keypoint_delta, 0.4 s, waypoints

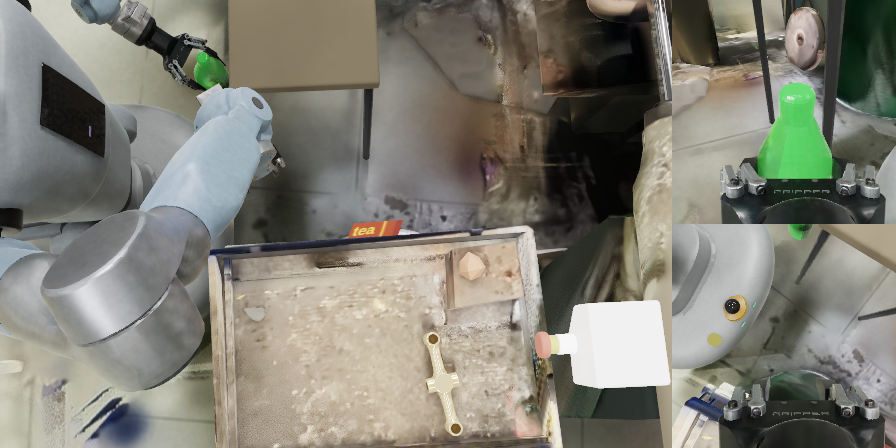R -130 1063 266, 1 100 0, 84 -1 54, 51. L -279 1387 596, 76 55 -35, -42 0 -91, 74. Camera 1656, 0 98 18, 100 0 0

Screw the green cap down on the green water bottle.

R500500500497500498504500502 L516556509531499553488498483
